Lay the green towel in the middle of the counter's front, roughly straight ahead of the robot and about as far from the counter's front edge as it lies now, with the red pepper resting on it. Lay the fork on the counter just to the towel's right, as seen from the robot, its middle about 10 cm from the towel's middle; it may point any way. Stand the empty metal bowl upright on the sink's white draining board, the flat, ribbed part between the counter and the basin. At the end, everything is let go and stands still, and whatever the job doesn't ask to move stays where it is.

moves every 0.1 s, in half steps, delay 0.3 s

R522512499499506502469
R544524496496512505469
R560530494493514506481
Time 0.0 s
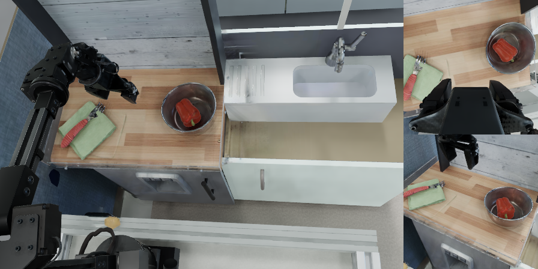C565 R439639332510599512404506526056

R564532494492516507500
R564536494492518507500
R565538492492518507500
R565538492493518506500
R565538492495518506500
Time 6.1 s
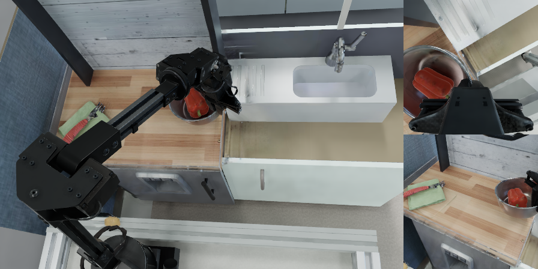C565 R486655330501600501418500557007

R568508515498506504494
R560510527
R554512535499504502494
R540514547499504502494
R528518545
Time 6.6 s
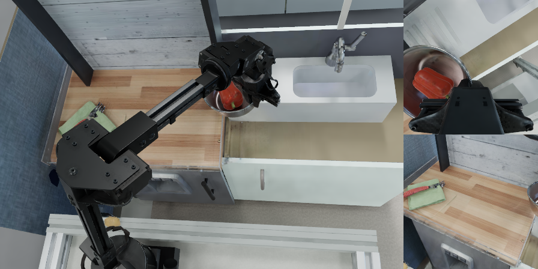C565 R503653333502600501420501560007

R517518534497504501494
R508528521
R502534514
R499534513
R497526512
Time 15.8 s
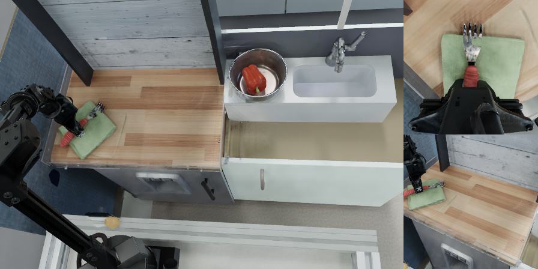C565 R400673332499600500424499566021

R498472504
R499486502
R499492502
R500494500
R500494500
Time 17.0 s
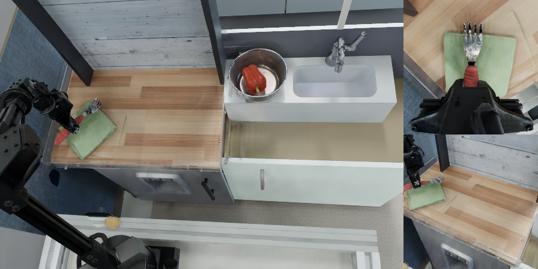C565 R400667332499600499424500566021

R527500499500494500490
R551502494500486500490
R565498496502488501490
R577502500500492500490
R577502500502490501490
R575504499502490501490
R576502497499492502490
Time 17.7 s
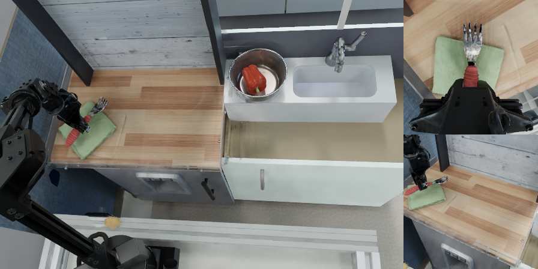C565 R407666331500600499416500554021

R576502497499492502490
R578502498502494501490
R575504494500494500490
R573504493499492502490
R575506494501492503490
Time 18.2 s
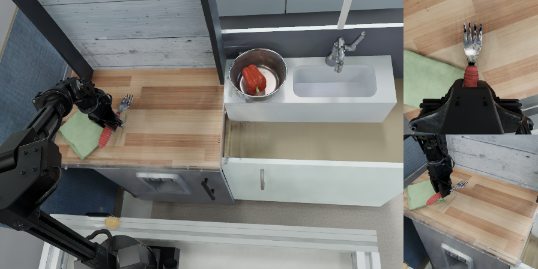C565 R425667330502600500408501539021

R576506497501494503490
R575506494499494502490
R574506492499494502490
R574508492501494503490
R572508491501494503490
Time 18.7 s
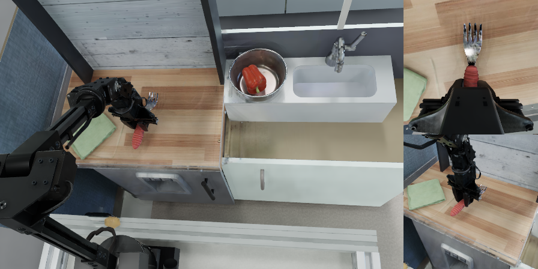C565 R442667329502600500403502523021

R565510492499496502490
R549508494500500500490
R537514495499500502490
R532518497499498502490
R528520497499502502490
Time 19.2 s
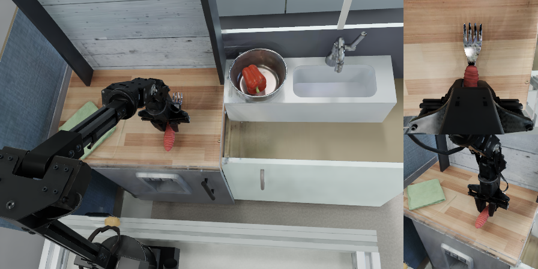C565 R457668327502600500401502511021

R525516498499502502490
R521514498499502502490
R515510500
R510512498
R509516500
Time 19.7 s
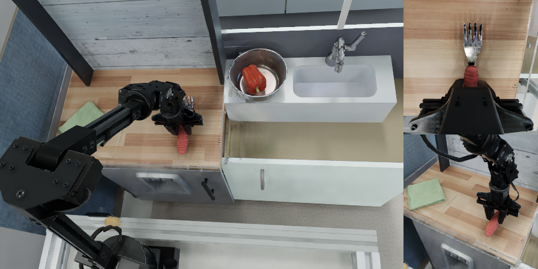C565 R463670326502600499400502506021

R509520500502504501490
R505520498
R504512495499504502517
R504508495499504502517
R505508498499504502514
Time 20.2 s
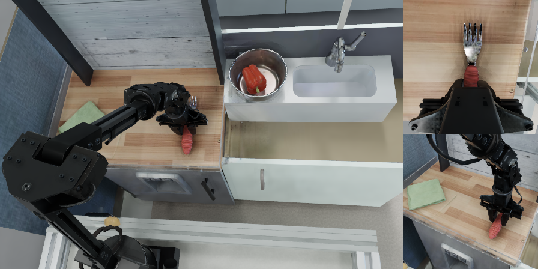C565 R465672327503600500400503505021

R505506498
R504508495499506502500
R504508495499506502500
R504504500
hold
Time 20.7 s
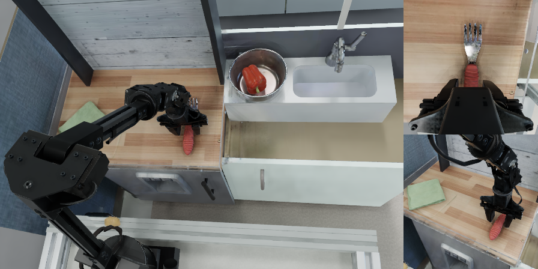C565 R465673327503600500400503504037

hold
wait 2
R500480500
R501462498
R477460498500510500500
R455462502503520499500
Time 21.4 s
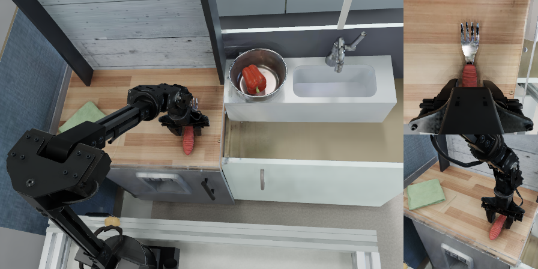C565 R465674327502600500400502506037

R438478501503520499500
R427488502503518499500
R422494498500516500500
R422494498500516500500
R424494499501516498500
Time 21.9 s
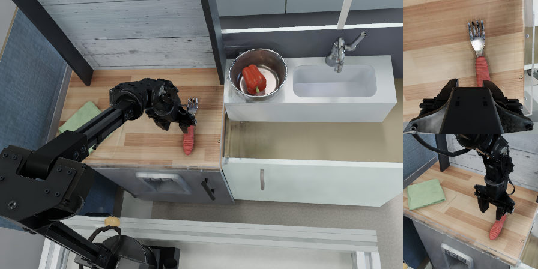C565 R458667327501600501403500525037

R424494499501516498500
R425496497501514498500
R423496496501514498500
R423496496502514496500
R425496497503514499500
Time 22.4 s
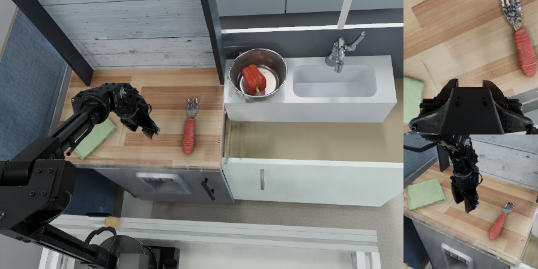C565 R440667326499600499412499548037

R451496497
R460496497501504498500
R457496498501512498500
R455498497501506498500
R465498500
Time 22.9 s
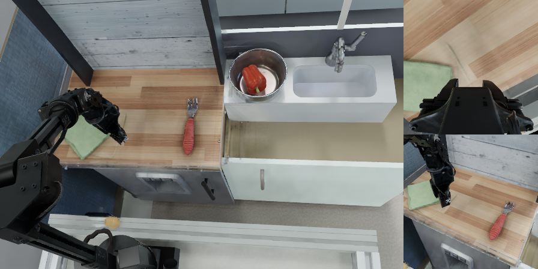C565 R426667325499600499421500562037

R475502497501500498500
R477506498501504498500
R479506497499502497500
R480506500501500498500
R480504500501502498500
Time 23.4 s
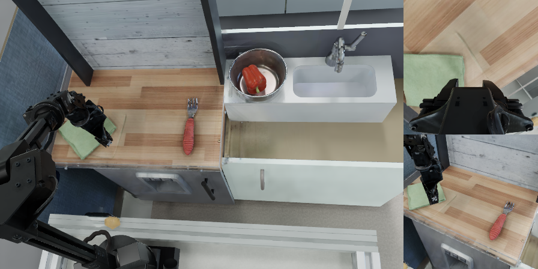C565 R418667324499600499428499569037

R480504500501502498500
R480506500501500498500
R487504501
R493500501
R496498500
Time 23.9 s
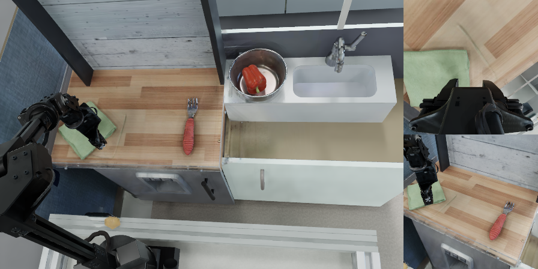C565 R415669324499600499432500573037

R496498500
R496498500
R496498500
R496498500
hold
hold
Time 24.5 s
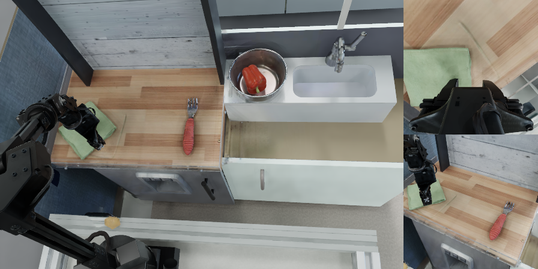C565 R414669324499600499431501573037

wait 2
R499512502
R498528504
R498524499
R502518496
R501518498
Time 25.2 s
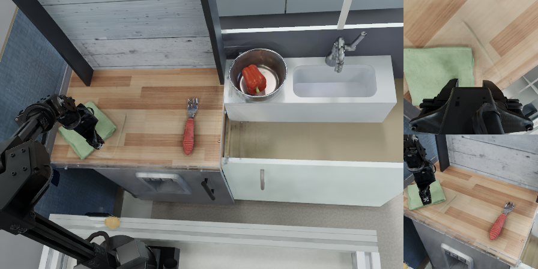C565 R413670325499600500431499572037

R502516496498498499463
R502508496498500499463
R501504498500500500477
R501504498500500500492
R501502498498500499492
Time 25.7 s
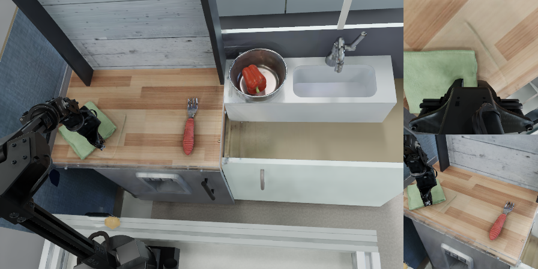C565 R413674325499600501431499572016

R501502498498500499492
R502482496
R502462496
R500470500
R498484504
R499494502
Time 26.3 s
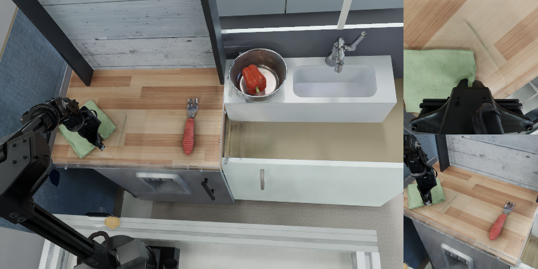C565 R413673325500600499431500572009

R499496502
R499494502
R499496502
R499496502
hold
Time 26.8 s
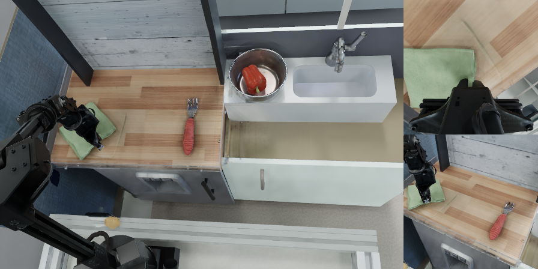C565 R413671324500600499431501572009

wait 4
R523502502500484500492
R549502504500468500492
R565504507500468500492
R573504509499472502492
R572506506499472502492
R572506506500474500492
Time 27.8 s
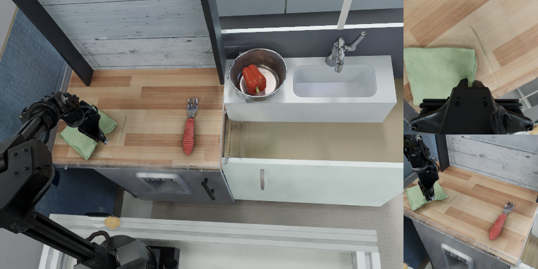C565 R417670326500600500418500557009

R571504508499474502492
R572506506499472502492
R572506506499474502492
R566506505499476502492
R545506503499488502492
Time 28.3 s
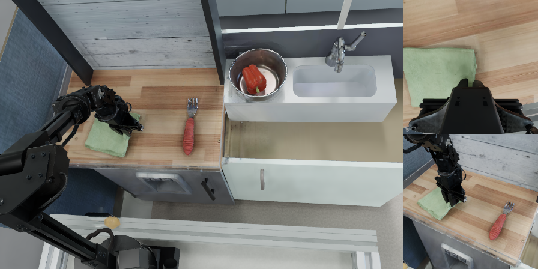C565 R434670328502600500403502525009

R537508501499500502492
R534508502
R534508502499502502492
R530508502
R524508500
